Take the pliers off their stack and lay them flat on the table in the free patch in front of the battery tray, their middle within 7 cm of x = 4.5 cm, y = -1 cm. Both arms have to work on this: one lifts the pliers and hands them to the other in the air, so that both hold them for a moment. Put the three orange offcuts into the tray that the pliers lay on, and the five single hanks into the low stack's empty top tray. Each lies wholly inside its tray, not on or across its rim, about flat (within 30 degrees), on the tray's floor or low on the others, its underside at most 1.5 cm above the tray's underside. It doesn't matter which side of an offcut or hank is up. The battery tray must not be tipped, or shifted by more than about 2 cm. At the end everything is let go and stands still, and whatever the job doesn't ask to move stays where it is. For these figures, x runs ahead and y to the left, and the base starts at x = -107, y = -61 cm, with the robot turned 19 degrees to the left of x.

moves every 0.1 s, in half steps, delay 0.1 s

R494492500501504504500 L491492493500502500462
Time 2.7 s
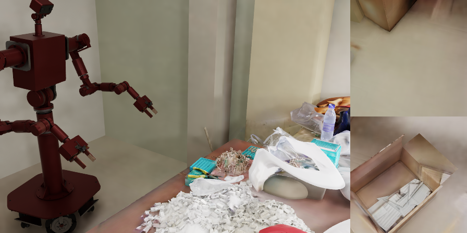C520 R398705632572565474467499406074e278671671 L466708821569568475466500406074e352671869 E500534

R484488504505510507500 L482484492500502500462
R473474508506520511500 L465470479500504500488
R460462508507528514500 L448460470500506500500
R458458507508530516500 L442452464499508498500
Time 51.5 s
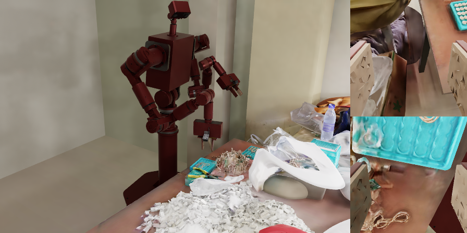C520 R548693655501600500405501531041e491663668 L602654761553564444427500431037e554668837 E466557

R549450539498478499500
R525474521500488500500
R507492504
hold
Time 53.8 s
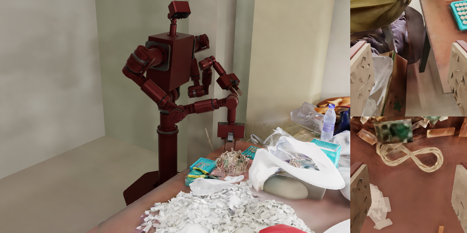C520 R580708682500600500401500512041e510654684 L602654761553564444428500431037e554668837 E466557

R485518505500456500500e482516504
R483520506500456500500e481516505
R484516504500462500500e483514506
R489510503500476500500e489508503
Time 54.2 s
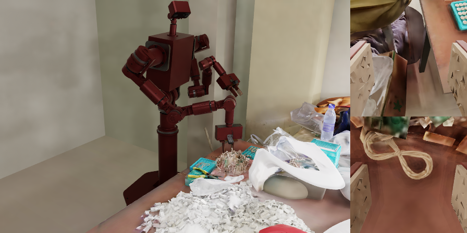C520 R577712683500600499402500479041e507656685 L602654761553564445428500431037e554668837 E466557

R496504502500492500500e496504500
hold
hold
hold
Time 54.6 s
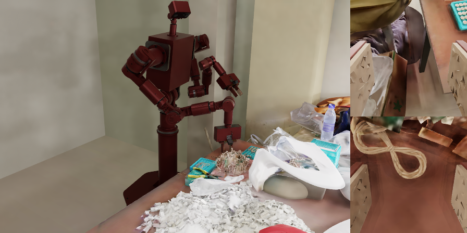C520 R576713683500600499404500472041e506657685 L602654761553564445428500431037e554668837 E466557

hold
R499510502501500498491
R500522504503502499491
R499520502
R500516500
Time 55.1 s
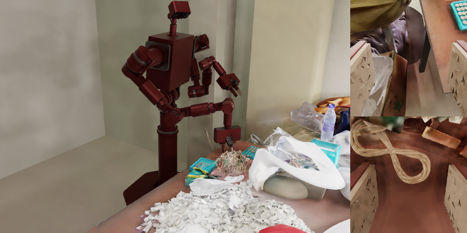C520 R576715684501600500404501473033e505658686 L602654761553564445428500431037e554668837 E466557

R500510500500500500467
R499502502500500500467
R500500500500500500487
R500500500500500500487
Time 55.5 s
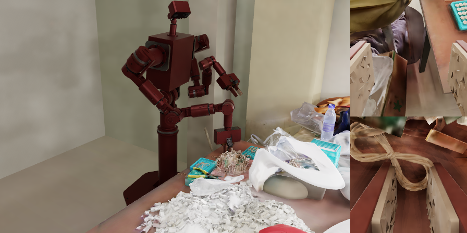C520 R576717684501600500404501473014e505658686 L602654761553564445428500431037e554668837 E466557

R500498500500500500487
R496498511
R493498521
R492490523
R492484523
R489466503500494500490
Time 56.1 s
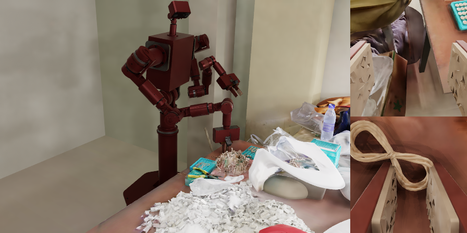C520 R574716688501600501404501473014e504659687 L602654761553564445428500431037e554668837 E466557

R487448483500490500490e501498470
R474442457498482499490e494500450
R462442437498474499490
R460442433500474500490
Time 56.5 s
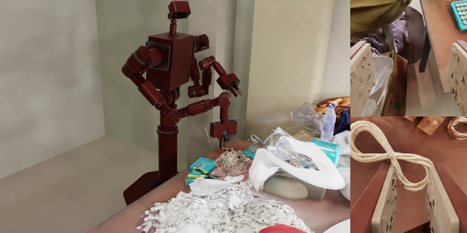C520 R569706683500600500408500462014e503659681 L602654761553564445428500431037e554668838 E466557

R460442433499474502490
R465448441500476500490
R470454448500480500490
R484476472500490500490
